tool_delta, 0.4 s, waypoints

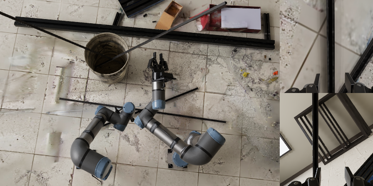R 147 1808 604, -1 0 100, 84 54 1, 44. L -20 2331 322, 1 100 0, -38 0 93, 44. Camera 2386, 2 98 20, 100 -2 0

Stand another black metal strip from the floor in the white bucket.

R500500500500500500501 L500499527500500500499
